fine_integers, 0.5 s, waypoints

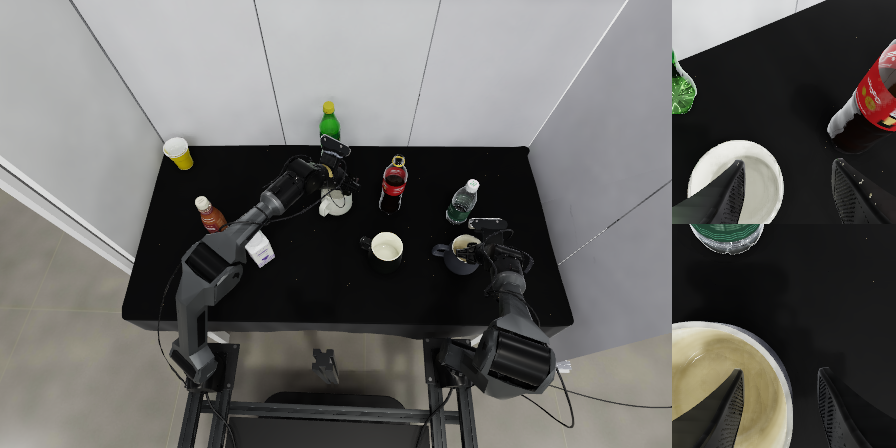R 274 -403 69, 48 -14 -86, -8 -99 12, 40. L 441 -48 176, 50 -44 -75, -57 -81 9, 48. Camera -120 -35 977, 47 2 -88, -1 -100 -2
27369,-40266,6864,29077,-793,7611,4000,44084,-4756,17624,25795,-7687,9252,4773

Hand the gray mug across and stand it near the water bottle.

26709,-40128,8425,29065,-793,7635,4590,41680,-2481,10910,27380,-8496,6543,4786
